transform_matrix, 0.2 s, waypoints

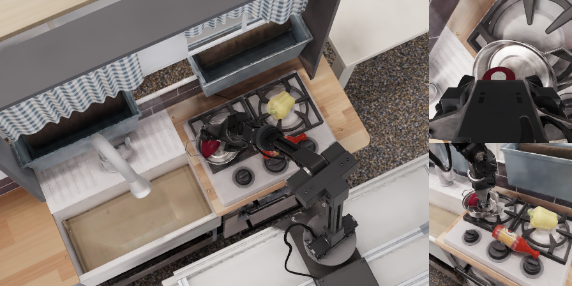R 293 108 59, 29 30 -91, -62 -66 -42, 56. Camera -77 281 1429, 26 -12 -96, -42 -91 0
matrix: 0.728 -0.621 0.290 0.293 -0.686 -0.662 0.303 0.108 0.004 -0.419 -0.908 0.059; gripper: 0.056

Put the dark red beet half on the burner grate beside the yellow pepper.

matrix: 0.728 -0.612 0.309 0.300 -0.686 -0.661 0.304 0.111 0.019 -0.433 -0.901 0.052
